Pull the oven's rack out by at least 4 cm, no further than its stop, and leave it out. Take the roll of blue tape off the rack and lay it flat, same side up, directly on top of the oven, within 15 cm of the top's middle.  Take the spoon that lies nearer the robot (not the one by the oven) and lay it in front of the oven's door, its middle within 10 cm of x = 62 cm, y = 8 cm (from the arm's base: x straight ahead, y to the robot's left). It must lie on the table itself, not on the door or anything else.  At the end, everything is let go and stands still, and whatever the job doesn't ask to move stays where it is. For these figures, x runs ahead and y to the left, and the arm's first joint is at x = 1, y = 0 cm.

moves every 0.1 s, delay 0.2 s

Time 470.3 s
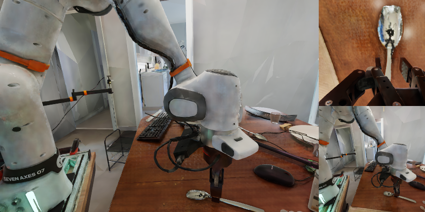C516 R534596342499600501536499593035e459446365

R508505497
R508504498
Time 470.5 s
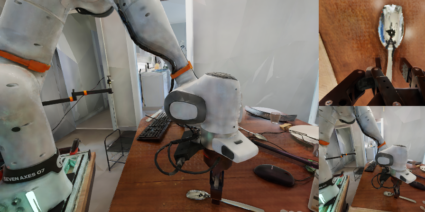C516 R534598342499600501536500593035e459447365

R506503498
R504503499
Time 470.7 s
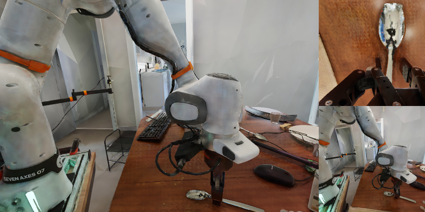C516 R535598342500600501536499593035e460447365

R502502499
hold
